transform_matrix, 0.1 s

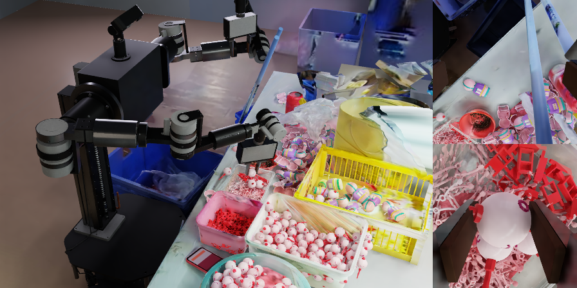R 512 31 81, -15 14 -98, 79 61 -4, 31. L 306 495 360, 2 1 -100, 66 75 2, 74. Camera 921 -1469 1271, -29 77 -56, 94 35 0
right matrix: -0.593 0.790 -0.154 0.512 0.779 0.612 0.138 0.031 0.204 -0.038 -0.978 0.081; gripper: 0.031
left matrix: -0.748 0.663 0.019 0.306 0.663 0.748 0.014 0.495 -0.005 0.023 -1.000 0.360; gripper: 0.074

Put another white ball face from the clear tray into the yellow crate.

right matrix: -0.561 0.816 -0.140 0.519 0.805 0.577 0.136 0.031 0.192 -0.036 -0.981 0.084; gripper: 0.019
